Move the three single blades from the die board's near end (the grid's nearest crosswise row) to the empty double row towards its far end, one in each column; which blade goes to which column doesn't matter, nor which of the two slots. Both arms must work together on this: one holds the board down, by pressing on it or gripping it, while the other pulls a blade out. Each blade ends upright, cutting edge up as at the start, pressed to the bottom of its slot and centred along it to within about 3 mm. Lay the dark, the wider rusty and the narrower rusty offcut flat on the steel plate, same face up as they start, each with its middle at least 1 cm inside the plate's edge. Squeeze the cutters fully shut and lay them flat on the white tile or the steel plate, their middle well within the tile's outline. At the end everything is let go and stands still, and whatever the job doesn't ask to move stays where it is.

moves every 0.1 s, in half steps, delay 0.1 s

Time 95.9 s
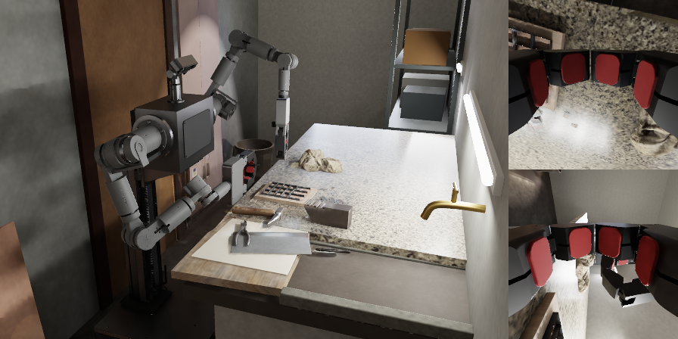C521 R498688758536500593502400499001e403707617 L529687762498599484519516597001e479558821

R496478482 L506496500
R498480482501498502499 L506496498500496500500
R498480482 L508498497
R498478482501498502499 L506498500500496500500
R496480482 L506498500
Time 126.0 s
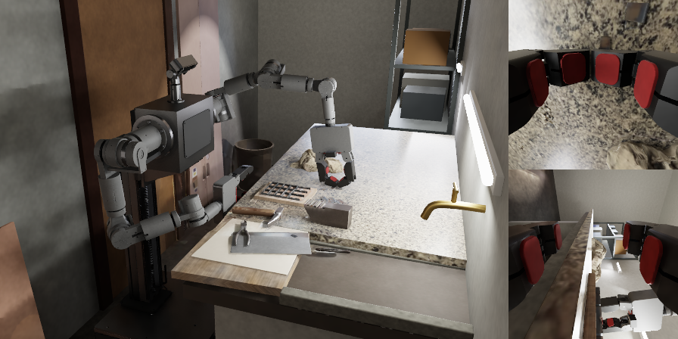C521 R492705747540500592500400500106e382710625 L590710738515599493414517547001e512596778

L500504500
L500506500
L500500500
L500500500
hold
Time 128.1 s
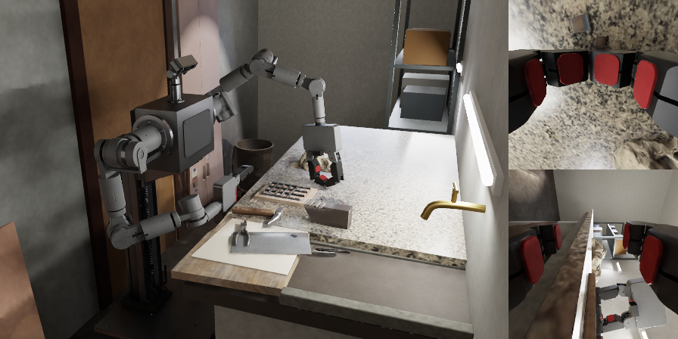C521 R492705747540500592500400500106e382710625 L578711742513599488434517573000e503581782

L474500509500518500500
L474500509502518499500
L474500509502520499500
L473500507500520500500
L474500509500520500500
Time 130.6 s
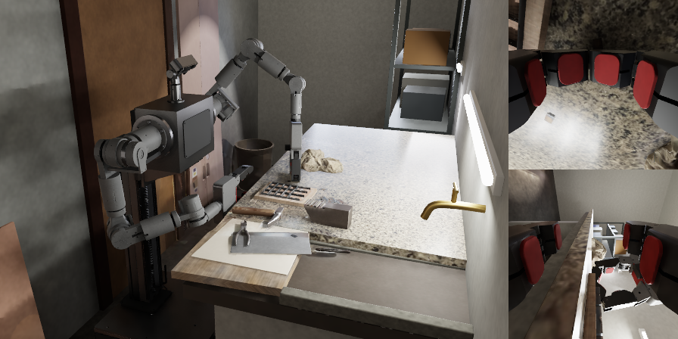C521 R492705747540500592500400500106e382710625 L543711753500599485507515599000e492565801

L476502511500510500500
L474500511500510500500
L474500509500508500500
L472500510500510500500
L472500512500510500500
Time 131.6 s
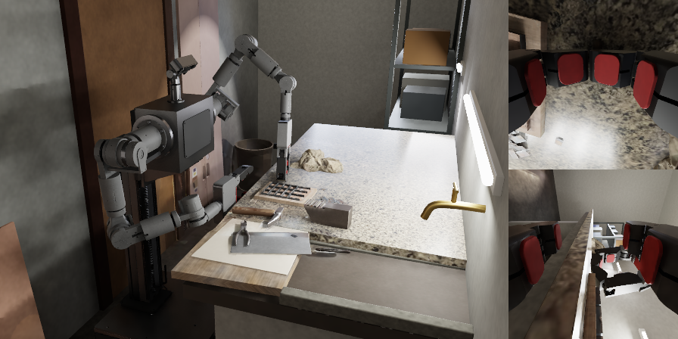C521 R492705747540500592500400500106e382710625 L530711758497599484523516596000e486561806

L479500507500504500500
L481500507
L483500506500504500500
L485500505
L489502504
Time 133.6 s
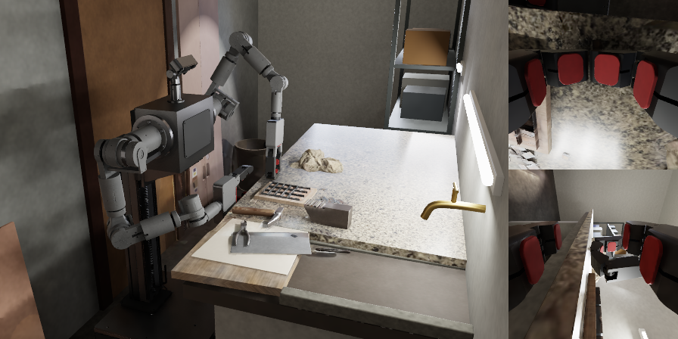C521 R492705747540500592500400500106e382710625 L519711761497599485529515595000e480558810

L494500502
L494502502
L494502502
hold
hold
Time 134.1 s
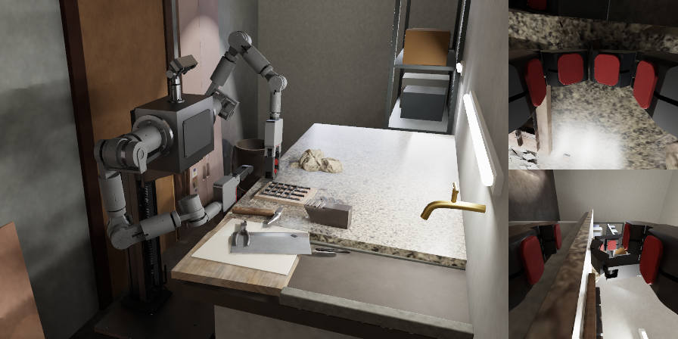C521 R492705747540500592500400500106e382710625 L518711761497599485529515594000e479558811

hold
hold
hold
hold
L500500500
L500498500
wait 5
L496500501
L491500503
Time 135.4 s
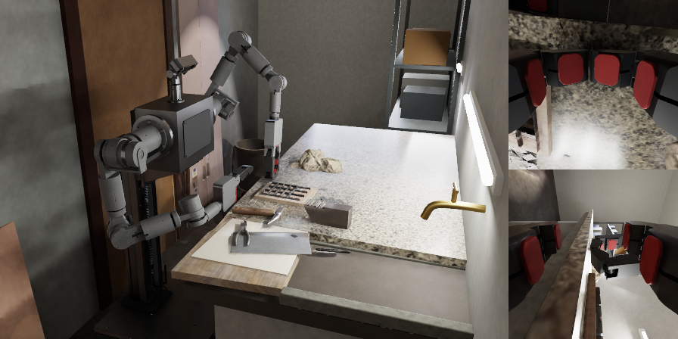C521 R492705747540500592500400500106e382710625 L518711761496599485529515594000e478558811

L489502504
L492502503
L494500502
L492500503
L492500503
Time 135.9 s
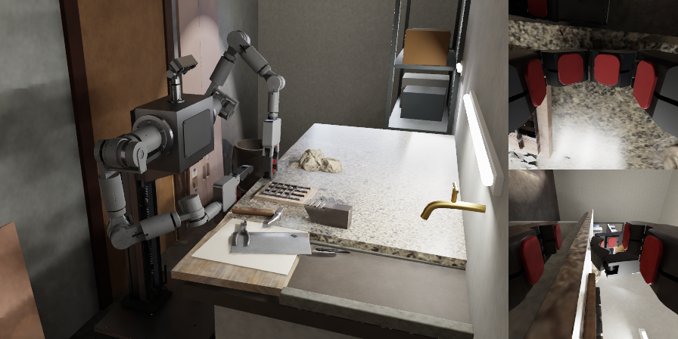C521 R492705747540500592500400500106e382710625 L516711762497599485529515594000e477557811

L492500503
L495500504
L495500504
L494502502
L494502502
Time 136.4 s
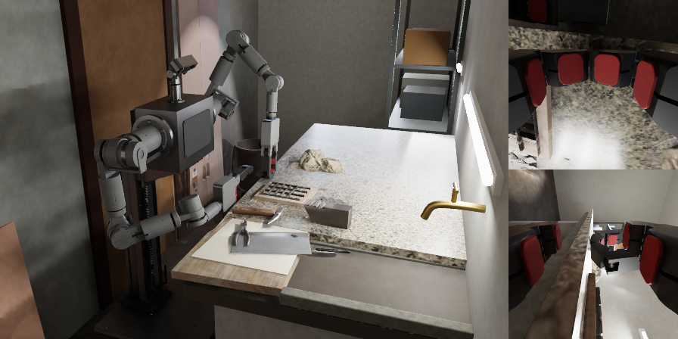C521 R492705747540500592500400500106e382710625 L514711763497599485529515594000e476557812

L496500501
L494500502
L494500502
L494500502
L496500501
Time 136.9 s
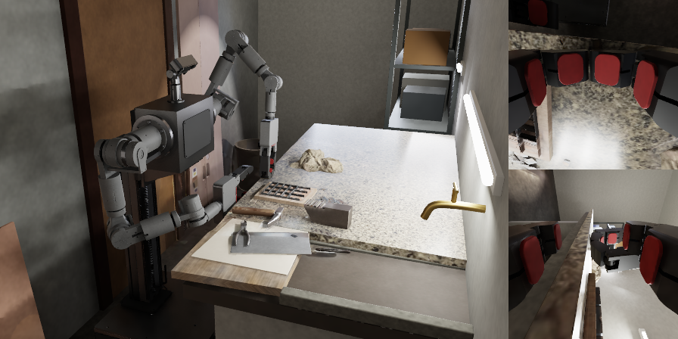C521 R492705747540500592500400500106e382710625 L513711763497599485529515594000e475557813

L496500501e502500512
L494500502e503500514
L495500504
L497500503
hold
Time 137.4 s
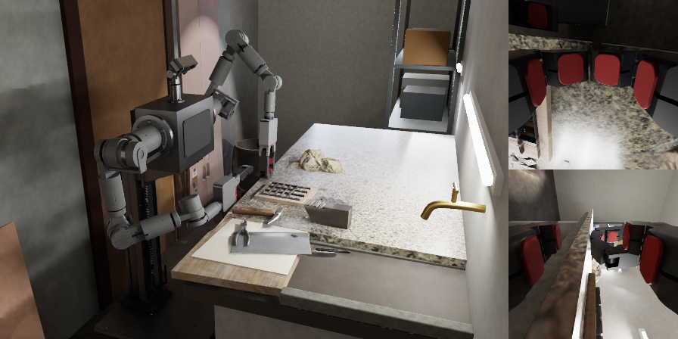C521 R492705747540500592500400500106e382710625 L512711764497599485529515594000e475557815

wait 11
L498500501
L496500501
hold
hold
hold
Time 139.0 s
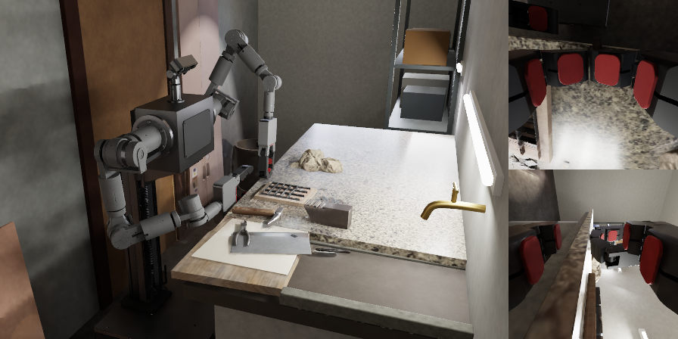C521 R492705747540500592500400500106e382710625 L511711764497599485529515594000e475556815

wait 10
R504502511
R508504523
R511504526
R511504526
R511502526
R511502526e522500501
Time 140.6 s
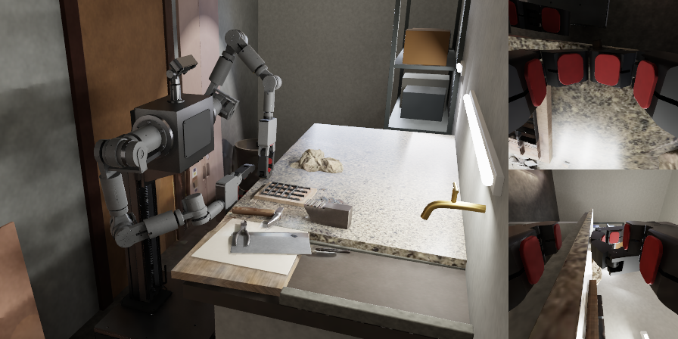C521 R494706753540500592501400499106e385710628 L511711764497599485529515594000e475556815

R511502526e524500496
R512504523
R511504526
R511502526
R511502526
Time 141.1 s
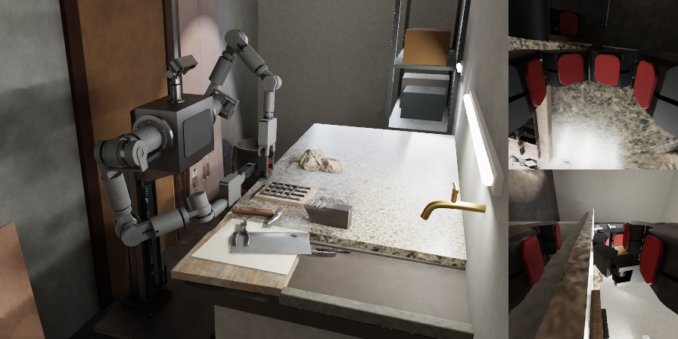C521 R497707759540500592501400499106e389710630 L511711764497599485529515594000e475556815

R511502526e527498497
R512502528e529498492
R513504525 Le508502510
R511502524 Le508502510
R509498520
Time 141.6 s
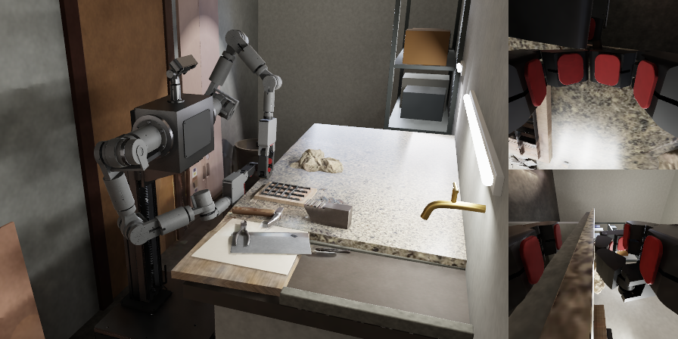C521 R500708766540500592501400500106e395709631 L511711764497599485529515594000e475557816

R509500518e523496494
R507500513e523498486
R504500505
hold
hold
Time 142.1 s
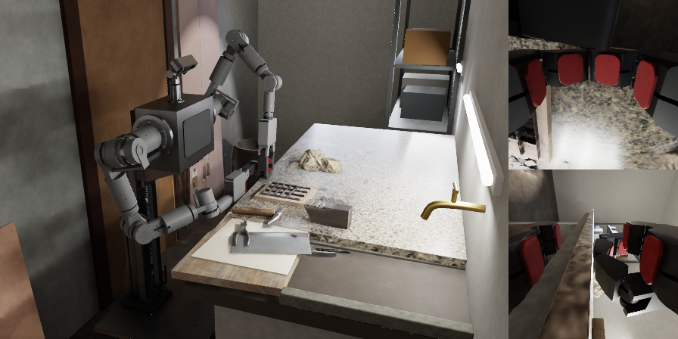C521 R501708770540500592500400500106e399709631 L511711764497599485529515594000e475557816

R500498500500500500460
R500500500500500500460 L500498500
R500500500500500500460e510498486
R500498500500500500460e510498486
R500502500500500500496
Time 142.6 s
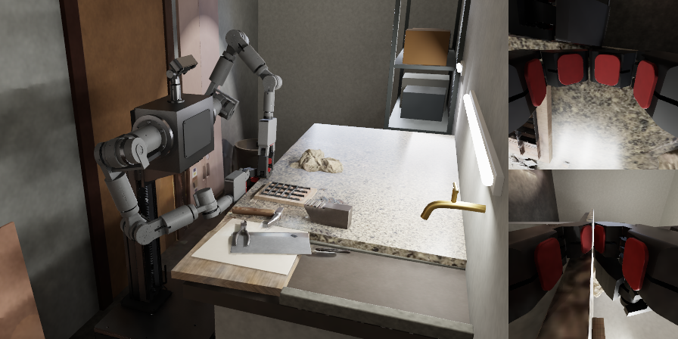C521 R501708769540500592500400500020e399709630 L511711764496599485529515594000e475557816

R500500500500500500472
L502498499
L500496500
Re515498482 L498494501
Re516498479 L500494500
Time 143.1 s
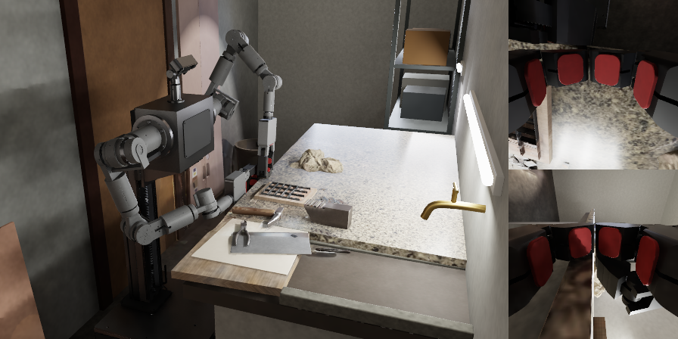C521 R501708769540500592500400500001e400709629 L511711764496599485529515594000e475557816

R500498500 L508486497
L511478496e500500511
R498498501 L513474495e500500511
R499494498 L512474498
R497490499e512498481 L515476499
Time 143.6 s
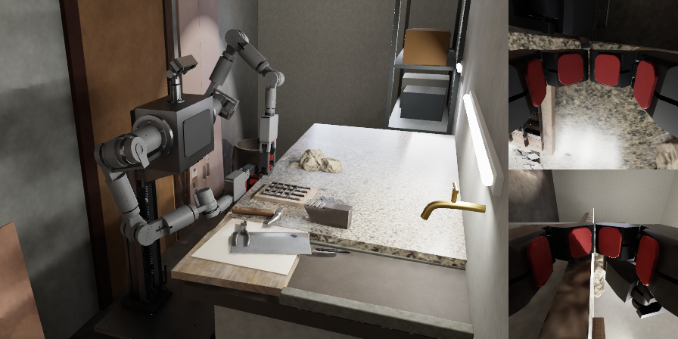C521 R501707769540500592501400499001e401708627 L513706764496599486529515595000e475556818

R497490499e514496480 L515476501
R497490499 L513476502
R497490499 L513476500
R497490499 L512478498
R497494499 L508486499
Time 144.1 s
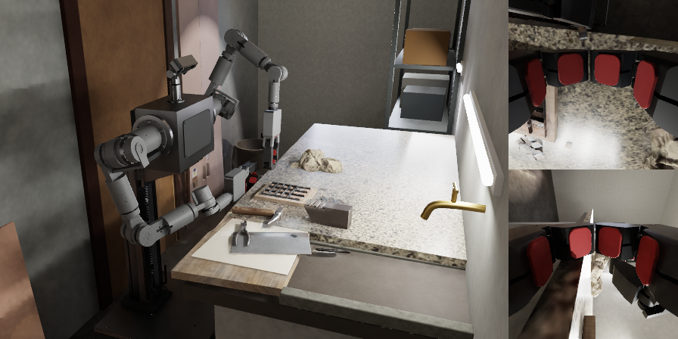C521 R501704769540500592501400499001e402708624 L517700764496599486529515595000e474556818

R494472494 L529466498
R490450489 L552438497
R494466494e502500489 L535458496
R497492499e509498488 L504490499
hold
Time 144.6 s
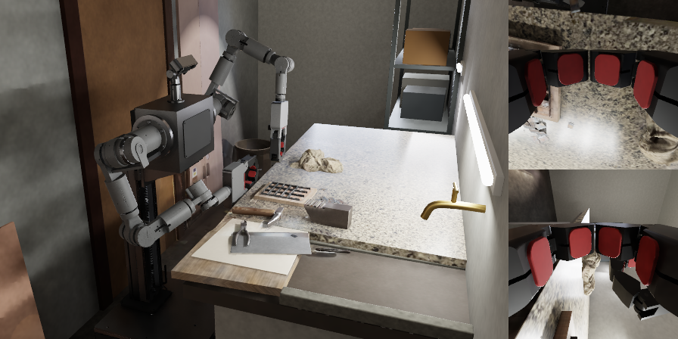C521 R500697767540499592501400499001e401708624 L524691763497599485529515595000e475556818

hold
hold
R498488494 L506496500
R495480487503498501499 L512494498
R496478482 L514492497
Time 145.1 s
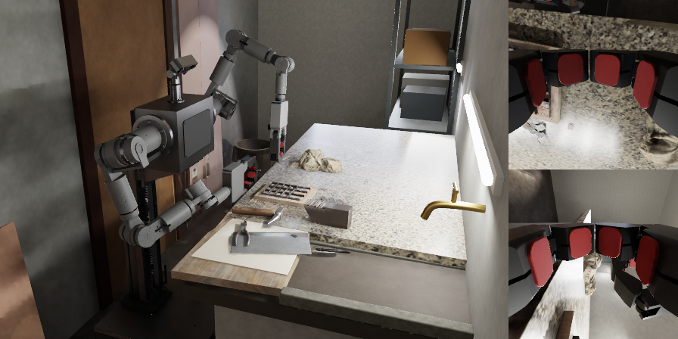C521 R499697767540500592501400499001e402708622 L524691763496599485529515595000e476557818

R495480480500496500499 L512492498499502498500
R494478483 L512492498
R496478482 L512492498
R496480482501498502499 L512492498
R496482482 L512494498
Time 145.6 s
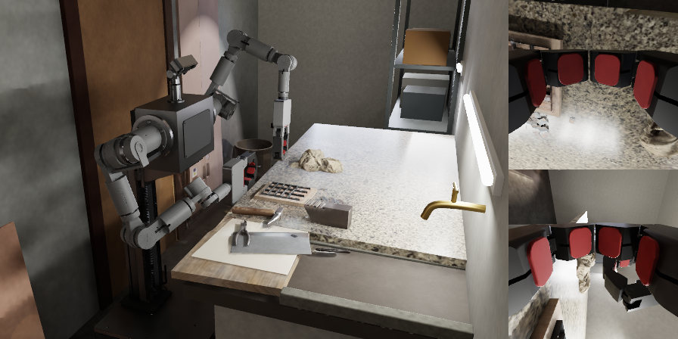C521 R498690762537499593501400499001e403708618 L528688763497599485529515594000e477557817

R496480482501498502499 L510496499
R496478482 L506496498
R496478482501496502499 L506496498499502498500
R495478480 L506496498
R498478482 L508498497
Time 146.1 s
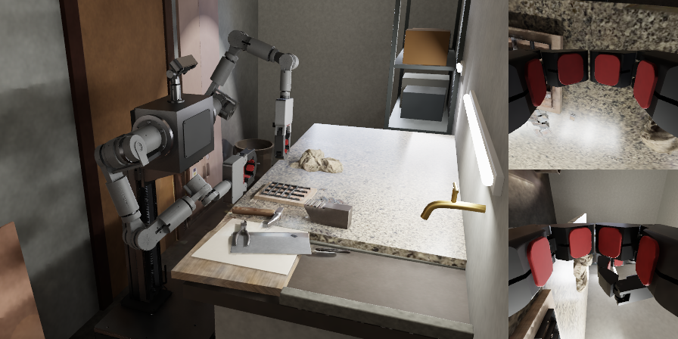C521 R498685757536499593502400498001e405707615 L530688762497599485530515594000e478557816

R496478482501498502499 L506498498
R496478482 L506496498
R498480482501498502499 L508496499
R500482481499498503499 L508498497
R503482478499498504499 L506498498
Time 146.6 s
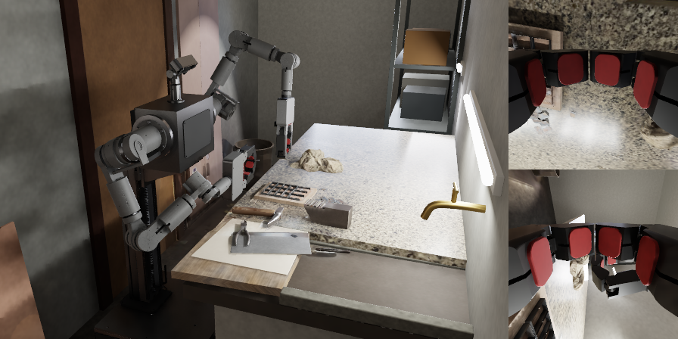C521 R497680752534500594505400498001e407706611 L532687762498599485530515594000e479558816

R505482479501500504499e504500499 L506498498
R505484479502500506499e503500501 L508498497
R503484480500500506499 L507498495500502500500
R503484480500498506499 L507498495
R503484480 L506498498
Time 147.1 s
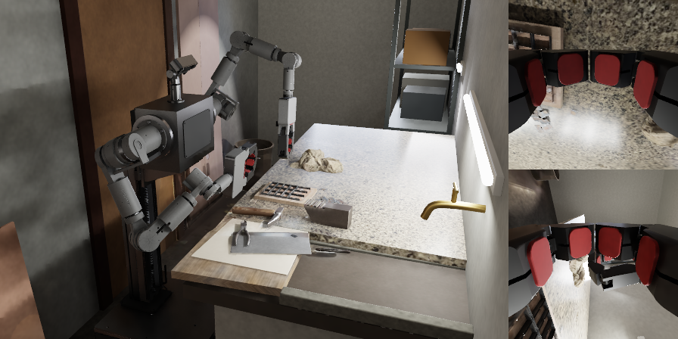C521 R498675747534500594509400497001e408705609 L534686761498599485531515594000e481558815

R503486484 L504500499
R505490483501500504499 L512500492499502498500
R508488480501502508499e504498499 L521500486
R508488480501502508499e506498500 L523500486
R510486480500500506499 L522502484499502498500
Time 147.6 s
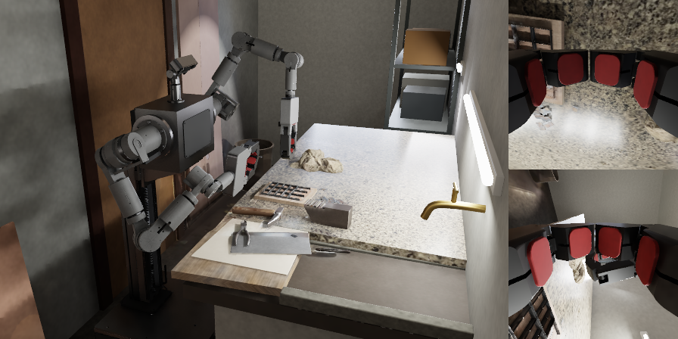C521 R500672741534501594514401496001e411704607 L537686759498599484532515593000e483559813

R509486478500500506499 L522502484
R511486477502500506499 L524500483
R509488478500500506499 L524500483499502498500
R509486478501502508499 L522502484
R511488477501502508499e507496495 L522502484499502498500
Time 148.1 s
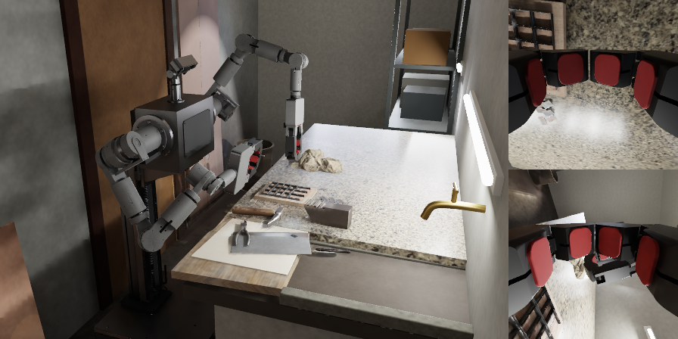C521 R502668735534503594520402496001e414702604 L543686755500599484534515593000e487561810

R509488478502500506499 L522504484
R507490478500500506499 L522504484499504498500
R509488478500502506499 L522504484
R510490475500502506499 L521504482
R509490478503500508499 L521504482
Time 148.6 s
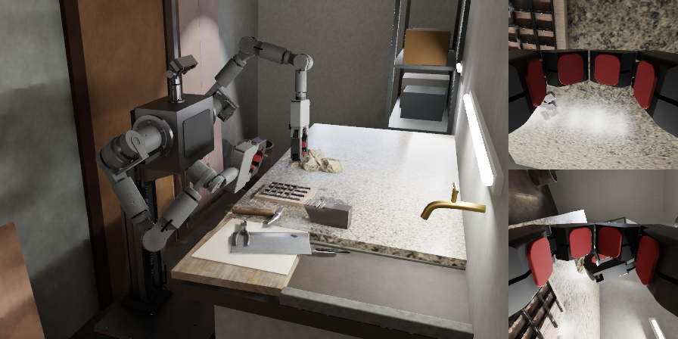C521 R506665728536505593526404495001e416700601 L550687750501599483536515592000e492564806

R509488478503500508499 L523504481499502498500
R511488477500502506499 L522504484
R508492476500502506499 L522502484499502498500
R508496474502502506499 L522502484
R508498474503502508499 L522504484499502498500
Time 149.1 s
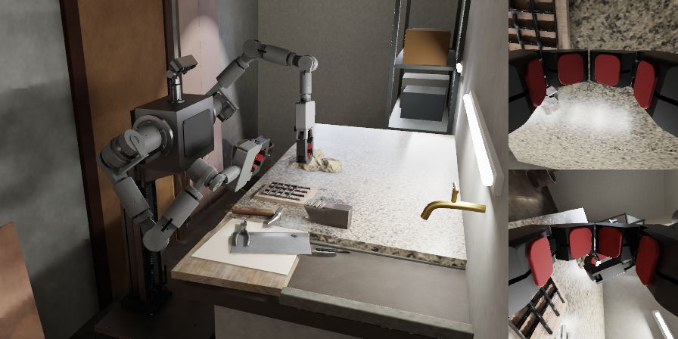C521 R508663723536505593531405493001e418698598 L555687746502599483537515592000e496567803

R508498474501502508499 L521504482
R508496474500502506499 L521504482499502498500
R508496474502502506499e501498496 L520504484
R510498473502502506499e501498497 L522504484500504500500
R508498474500502506499 L521504482
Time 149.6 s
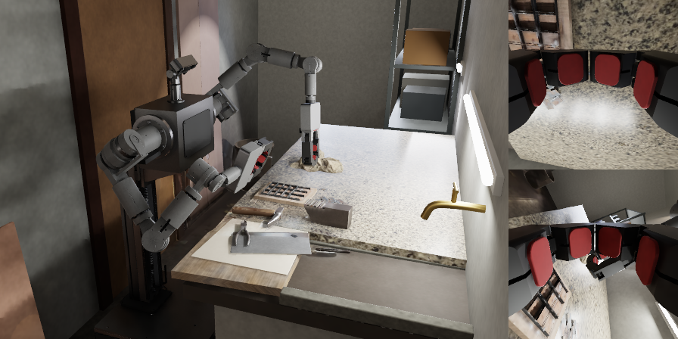C521 R510662715538506592536407491001e417697595 L561688742503598482539515591000e500570799

R506500475501502508499 L521504482499502498500
R508504474502502506499 L521504482
R506506475502502506499 L522502484
R505506473502504506499 L522504484499502498500
R505504473502504506499 L519504483
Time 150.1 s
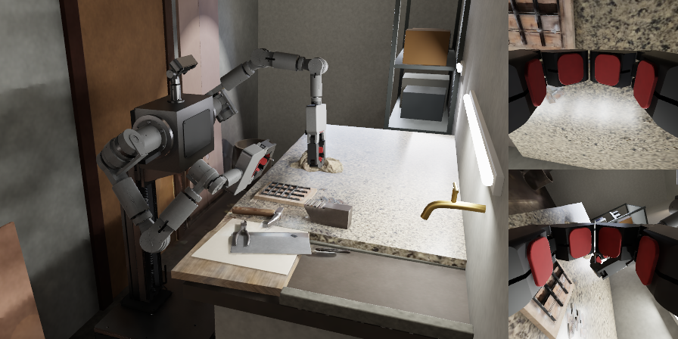C521 R512663708540507592541410489001e417696592 L567689737504598482541515590000e505576795

R505504473502502506499 L521504482499502498500
R506504475502502506499 L520504484
R508506474500504506499 L522504484500502500500
R506506475500504506499 L521506482500504500500
R505506473502502506499 L519506483
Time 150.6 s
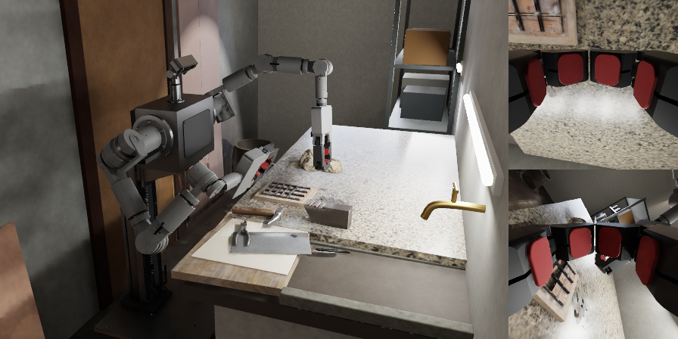C521 R514664701542508590546412486001e414696589 L573690733505598481543515589000e509582790

R505506473502502506499 L519504483499502498500e512528479
R506506475502502506499 L521506482e512528479
R506506475502504506499 L521504482
R507508472502504506499 L520506484499502498500
R507506472502502506499 L520506484
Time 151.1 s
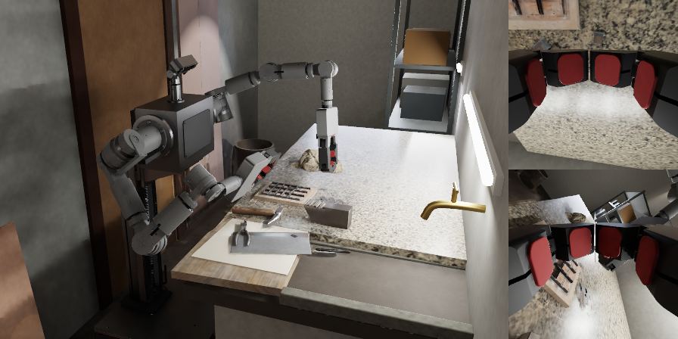C521 R516666694544509589550415484001e412695587 L579690728506598481545515588000e514591785

R506506475502502506499 L521504482
R506506475500504506499 L514514485500502500500
R505506473500504506499 L510522486
R505506473502502506499 L503524490
R504504475502502506499 L494522496
